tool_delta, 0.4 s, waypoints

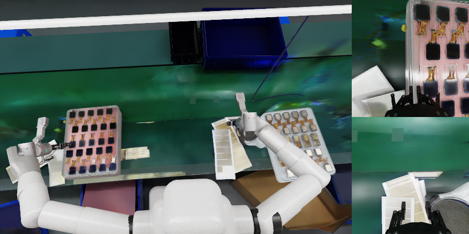R 320 1169 442, -3 94 34, 100 1 6, 43. L -592 1192 325, 13 91 38, 98 -18 10, 8. Camera 1271, 0 93 38, 100 0 0

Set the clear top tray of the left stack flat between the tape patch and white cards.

R500500500500500500499 L511506471500500500492
